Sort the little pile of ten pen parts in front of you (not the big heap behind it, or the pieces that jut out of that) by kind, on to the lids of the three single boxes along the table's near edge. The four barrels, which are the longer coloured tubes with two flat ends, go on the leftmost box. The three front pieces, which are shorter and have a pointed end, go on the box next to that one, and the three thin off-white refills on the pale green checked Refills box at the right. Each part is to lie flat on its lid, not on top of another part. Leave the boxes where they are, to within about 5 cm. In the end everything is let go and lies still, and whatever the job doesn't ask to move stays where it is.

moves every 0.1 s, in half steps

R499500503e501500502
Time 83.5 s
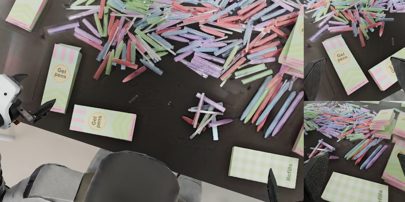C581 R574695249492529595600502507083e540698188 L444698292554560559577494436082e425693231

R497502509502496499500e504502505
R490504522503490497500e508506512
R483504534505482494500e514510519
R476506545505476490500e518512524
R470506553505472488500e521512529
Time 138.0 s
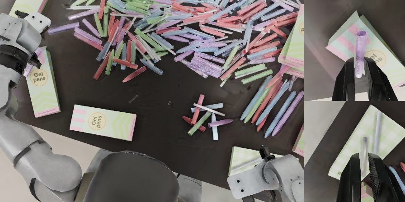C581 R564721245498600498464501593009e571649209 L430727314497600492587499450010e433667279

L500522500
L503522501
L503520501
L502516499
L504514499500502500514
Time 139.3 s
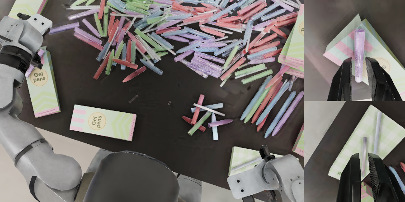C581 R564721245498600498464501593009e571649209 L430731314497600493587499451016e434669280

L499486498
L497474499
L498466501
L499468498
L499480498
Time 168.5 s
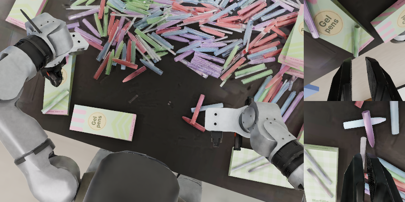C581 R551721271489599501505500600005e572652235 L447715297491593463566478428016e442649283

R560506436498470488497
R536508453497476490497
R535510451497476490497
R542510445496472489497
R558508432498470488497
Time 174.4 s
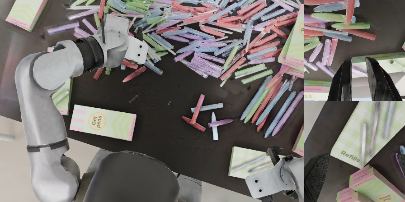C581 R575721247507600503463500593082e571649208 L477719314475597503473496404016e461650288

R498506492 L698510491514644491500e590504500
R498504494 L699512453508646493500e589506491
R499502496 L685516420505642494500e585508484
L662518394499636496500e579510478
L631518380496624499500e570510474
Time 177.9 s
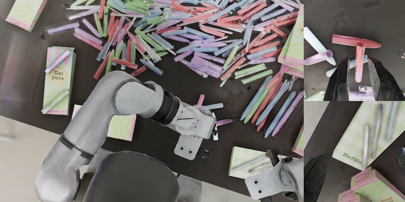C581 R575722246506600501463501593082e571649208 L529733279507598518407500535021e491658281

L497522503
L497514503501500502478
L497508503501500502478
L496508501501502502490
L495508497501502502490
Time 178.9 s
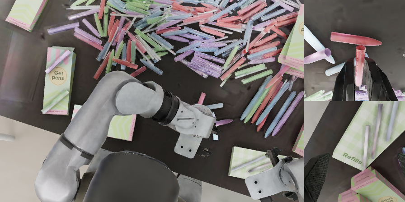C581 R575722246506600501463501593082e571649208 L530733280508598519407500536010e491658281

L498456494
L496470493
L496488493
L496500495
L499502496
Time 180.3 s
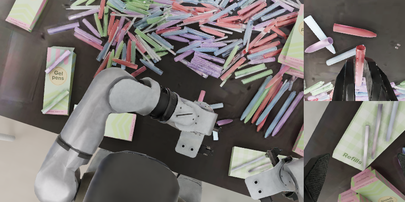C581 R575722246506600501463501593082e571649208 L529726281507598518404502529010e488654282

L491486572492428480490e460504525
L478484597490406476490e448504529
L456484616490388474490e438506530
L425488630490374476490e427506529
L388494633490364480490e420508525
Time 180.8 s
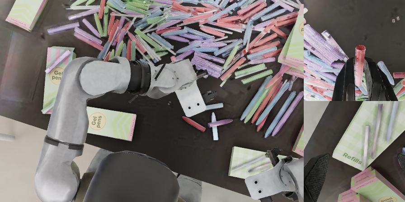C581 R575722246506600501463501593082e571649208 L519724305510598518414517452010e475655288

L352500625490356486490e414508518
L322506601489354493490e411510511
L302510565487356500490e411510502
L295512528483360507490e415508495
L301512492481370512490e421506489
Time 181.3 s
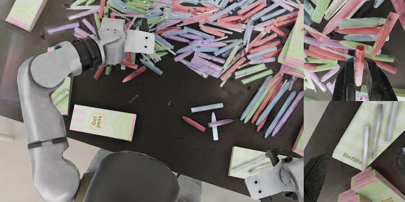C581 R575722246506600501463501593082e571649208 L478726321494599510504510401010e456658289

L319508464479384513490e430504484
L347504445477400513490e437502480
L381502438478420511490e450502482
L416500444482440510490e464502484
L446498462488462508490e476500489
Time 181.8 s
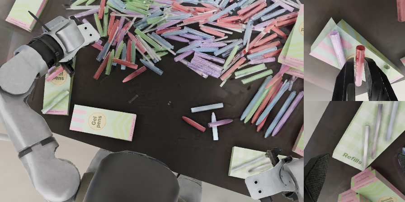C581 R575722246506600501463501593082e571649208 L450727310486598487564499423010e444658286

L475498480493482504490e490500495
L490498495499494503490
L493500498
L496500499
L496500499
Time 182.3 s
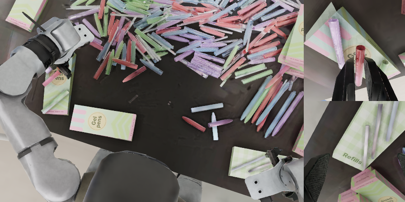C581 R575722246506600501463501593082e571649208 L448727309486598485568498427010e443658285

L496500499
L496502499
L496500499
L496500499
L496500499
L496500499
L496500499
L496500499
L496500499
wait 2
L497508503
L495516506
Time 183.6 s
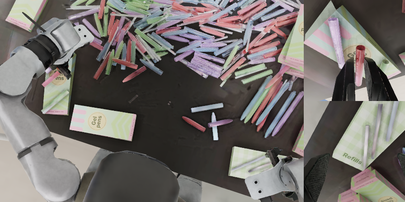C581 R575722246506600501463501593082e571649208 L448727309486598485568498427010e442659285

L495520506
L495520506
L497520503
L499520503
L501512502500500500514
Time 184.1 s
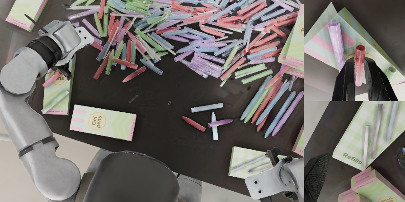C581 R575722246506600501463501593082e571649208 L447731309485598485568499427011e443661286

L501506504500500500506
L501502502
L499500498
L500486500
L500474500
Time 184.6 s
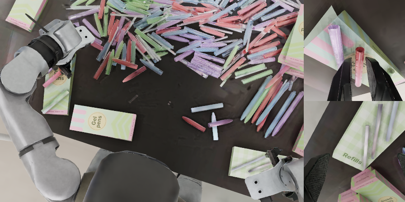C581 R575722246506600501463501593082e571649208 L448731310485598485568499427016e444661286

L496450499
L493438498
L492430496499500503506
L492430494499500503506
L492456494
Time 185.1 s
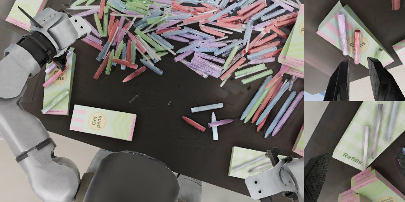C581 R575722246506600501463501593082e571649208 L448716310487598486568499427021e442652284

L492484494e505482496
L494500495e507492502
hold
L496502501
hold
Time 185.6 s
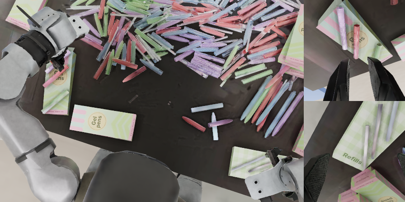C581 R575722246506600501463501593082e571649208 L447715309486598485568498427021e442650283

hold
hold
hold
L510502505500508500500e508500504
L542510514503526497500e520504511
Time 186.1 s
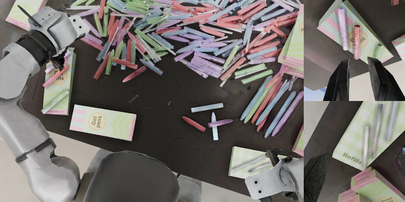C581 R575722246506600501463501593082e571649208 L448715310485598485566499425021e444650284

L591524522508552491500e539508519
L644536520509576482500e556514527
L695546501510594472500e573520528
L730550467507602460500e583526525
L752546422501602449500e587530517
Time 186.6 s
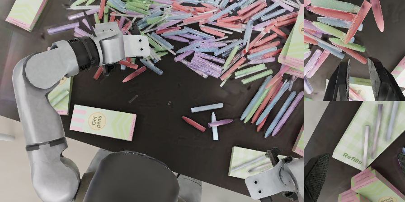C581 R575722246506600501463501593082e571649208 L484725310496600498508498400021e458654289

L753534378494598441500e586532509
L729516346487586439500e580532501
L690498335482570441500e567528494
L644486351480552450500e552524492
L591482395485532465500e532516494
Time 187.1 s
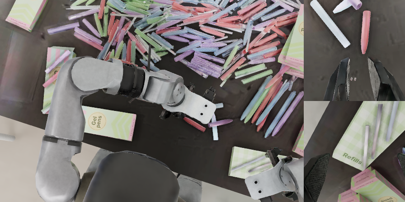C581 R575722246506600501463501593082e571649208 L524729282527595484454498411021e474661289

L546484444490516482500e514508498
L518488478495504491500
L509492489
L506494492
L505494494
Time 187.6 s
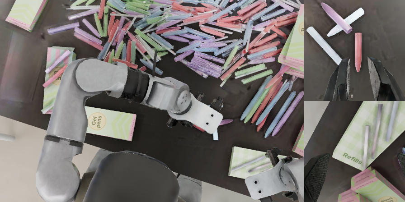C581 R575722246506600501463501593082e571649208 L529727276533592479449499414021e476662289

L504494492
L504494492
L505494494
L505494494
L505494494
L504494492
L504494492
L505494494
L505496494
L505496494
L504494492
L504494492
L504494492
L505494494
L505494494
L505494494
L504494492
L504494492
L503496495
L503496495
L503496495
L506508494
L510520493497502499500
L512526492
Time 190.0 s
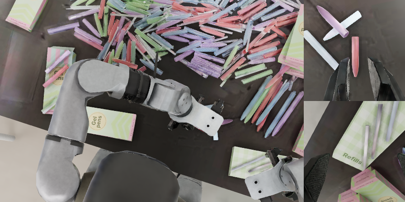C581 R575722246506600501463501593082e571649208 L530729274533592478448498414021e476663289

L508526498
L504524499
L502522499
L502522499
L502522499
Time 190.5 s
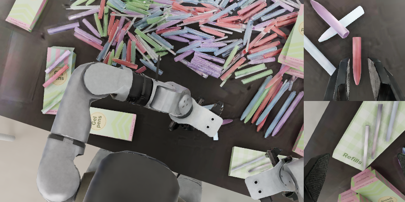C581 R575722246506600501463501593082e571649208 L531735274533592477448498414021e478667288

L502522499
L502514499502502499478
L501508497500502500478
L498506494500502500490
L498506494498502501490
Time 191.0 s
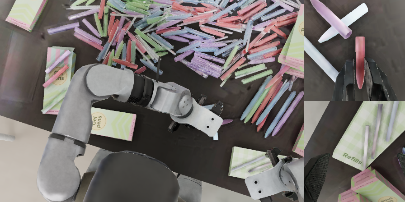C581 R575722246506600501463501593082e571649208 L531737275534591478448499415010e478669288

L496504495498502501490
L496504495
L496490495
L496478495
L496442495
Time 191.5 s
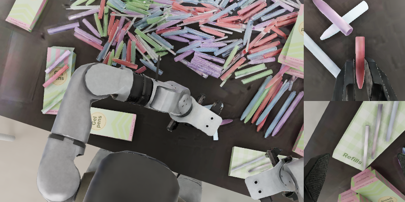C581 R575722246506600501463501593082e571649208 L531735276533592479448500415010e478667288

L502412493
L501432491
L500468487
L501492489
L503494495
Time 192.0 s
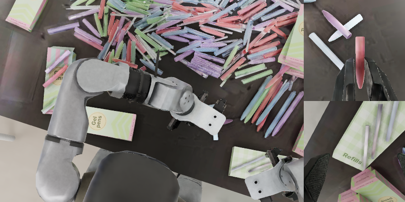C581 R575722246506600501463501593082e571649208 L531725275533592478447499415010e477661289

L503494497
L503494495
L503494495
L503494497
L503494497
L503494497
L503494497
L503494497
L503494497
L503494497
L503494497
L503496497
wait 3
L495500506502500499490e496498501
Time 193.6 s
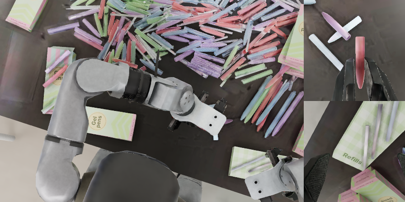C581 R575722246506600501463501593082e571649208 L531725275534592478448499415010e476660289

L483502520506504498490e482494503
L462504539511508496490e463488507
L434510552516516499490e442484509
L408512549515522502490e426480506
L389514534511528503490e416478501
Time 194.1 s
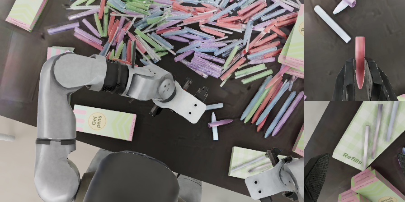C581 R575722246506600501463501593082e571649208 L519725284534593484443507418010e465657290

L374516512506532505490e410478492
L367516482498536507490e409482484
L369516457492538509490e413486477
L379512439488536508490e422490472
L397508431485532507490e434492470
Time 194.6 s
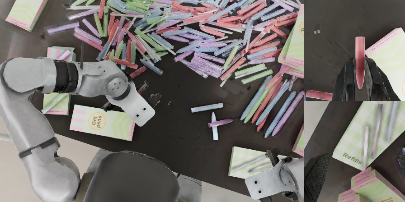C581 R575722246506600501463501593082e571649208 L493726281528593476426504432010e446653286

L419504433483526505490e450496474
L446504448486518502490e469500482
L471506467490510503490e487500491
L486506481495506504490
L490506488
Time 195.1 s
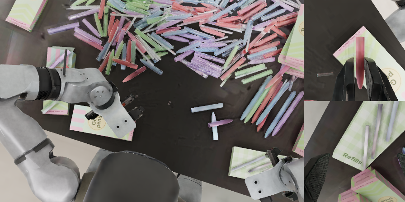C581 R575722246506600501463501593082e571649208 L485726275525592468420501440010e440652282

L491506490
L491506492
L493506492
L493506492
L491506492
L491506492
L491506492
L491506492
L491506492
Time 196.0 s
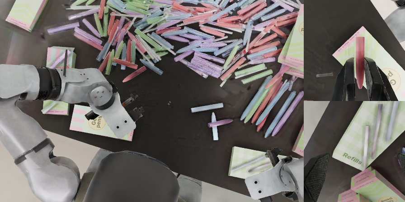C581 R575722246506600501463501593082e571649208 L485726275524592468420501440010e440652283

L491506492
L494504494
L496504495
L499502496
L499502496
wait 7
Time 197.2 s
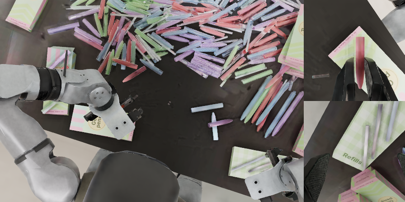C581 R575722246506600501463501593082e571649208 L484727274523592467420499440010e440652283

hold
L503508495
L506514492500504500490
L505514494
L503512501
L502514506
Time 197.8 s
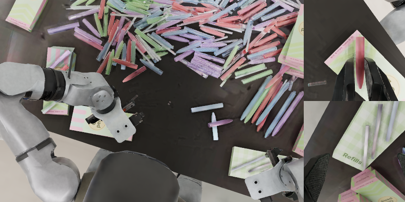C581 R575722246506600501463501593082e571649208 L485729272522591466419498442010e442654284

L501512504
L501512504
L500512506
L499512504
L501506504502498499514
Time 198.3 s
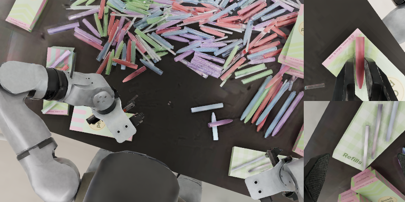C581 R575722246506600501463501593082e571649208 L485731272522591466418498442011e442655285

L501504504502498499506
L499502504
L500500506
L499486504
L499474504
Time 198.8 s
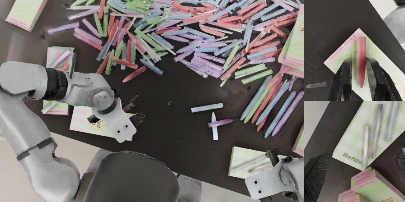C581 R575722246506600501463501593082e571649208 L485730272523592467419499442016e442655284

L499470503500500500506
L500476500498500501506
L502486499
L502492499
L503496501
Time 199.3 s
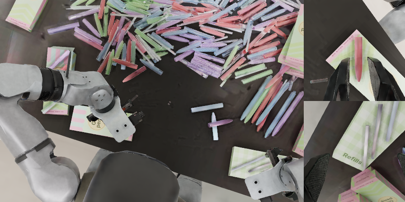C581 R575722246506600501463501593082e571649208 L484727272522591466418498442021e441652283

L503496503
L503496503
L503496503
L503496503
L503498503
L504498505
L503498503
L503498503
L503498503
L503498503
L503498503
L503498503
L503498503
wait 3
L506500505501498497500e500500500
L524502516505492494500e508504504
L549504531509482489500e516510512
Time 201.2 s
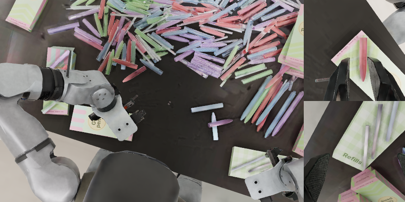C581 R575722246506600501463501593082e571649208 L487727274525591468420501440021e442653284

L575504546514472483500e526516517
L598500560516462476500e534522521
L615494567518454471500e540530521
L627490572515446468500e546536521
L631484571513440467500e550544520
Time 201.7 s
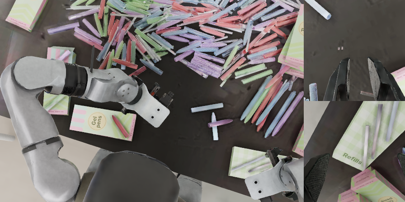C581 R575722246506600501463501593082e571649208 L509728285547587488442520421021e450660288

L627480566509436468500e553548515
L613476555502434472500e551554509
L598478541495434478500e551556503
L580482528486436483500e549556497
L562486512482440491500e546554492
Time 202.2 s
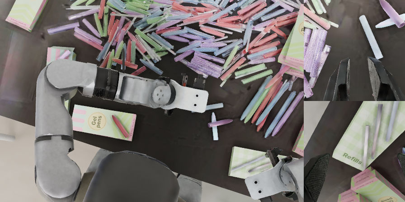C581 R575722246506600501463501593082e571649208 L531727291560579510487522403021e462672290

L546490499478448496500e542552487
L533494484473458502500e537548484
L521496479474466504500e531540484
L516494476476474503500e525532486
L509494481482482503500e517524488
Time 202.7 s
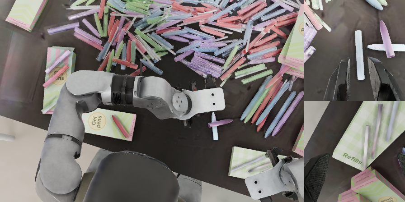C581 R575722246506600501463501593082e571649208 L537728286555583510514503401021e470682286

L507494487488490502500e510514493
L503494497496496499500e503506497
L503494501
L503494501
L503494501
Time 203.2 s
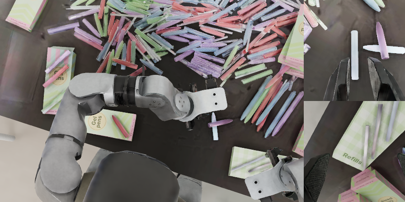C581 R575722246506600501463501593082e571649208 L537728285553584509517499401021e471683286

L502496499
L502496499
L502496499
L503496501
L503496501
L503496501
L503496501
L501496502
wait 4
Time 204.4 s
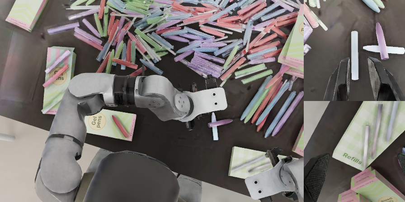C581 R575722246506600501463501593082e571649208 L538727285554584509517499401021e471684285

hold
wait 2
L503512503
L504524505
L505532509
L504534505
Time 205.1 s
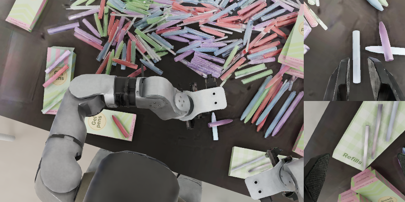C581 R575722246506600501463501593082e571649208 L538730286554584509517499402021e471685285

L501530504
L501528502
L499528498
L500528500
L501528497
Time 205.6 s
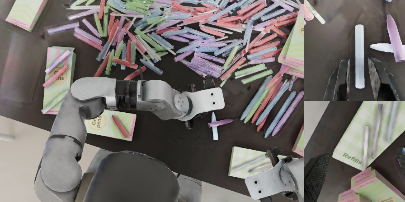C581 R575722246506600501463501593082e571649208 L538736286554584509518499402021e471687284

L502520499500502500479
L500512500500502500478
L497510497499502503490
L496510495499502503490
L496510495499502504490
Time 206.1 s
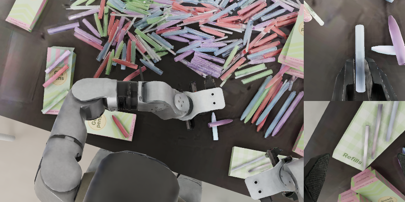C581 R575722246506600501463501593082e571649208 L539737286555583509517499402010e471687284

L496508495
L495496497
L494482495
L496444495
L501408497
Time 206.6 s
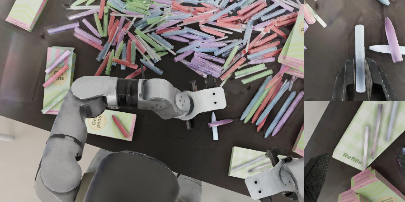C581 R575722246506600501463501593082e571649208 L538731287554584509517500401010e472685285

L501390496
L500390492
L498430492
L498470492
L499496496
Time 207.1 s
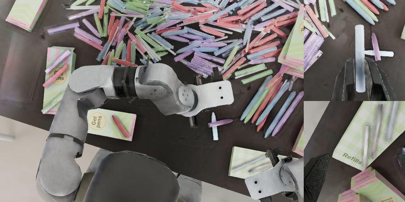C581 R575722246506600501463501593082e571649208 L538715286554584508516499401010e473677288

hold
hold
hold
L500498500499498498490e497502499
L501498502494496494490e491510499
L501500502488494489490e484520496
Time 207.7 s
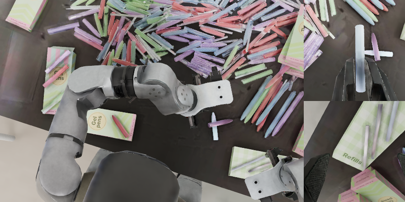C581 R575722246506600501463501593082e571649208 L538715286555583507517497402010e472678287

L502498508484492482490e475528495
L500496513480488477490e468536491
L496494522479484471490e459542488
L489494531477482467490e452548481
L478492544479478467490e446550475
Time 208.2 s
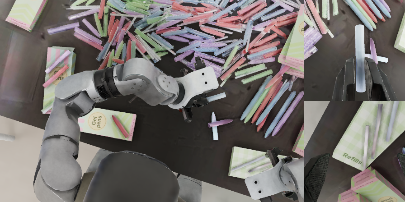C581 R575722246506600501463501593082e571649208 L536717289568573500526475407010e463687284

L465494555483474465490e441550466
L447498565487470466490e435548459
L428504570493466471490e430546450
L407508573499466475490e428538443
L389512568503466482490e428530436
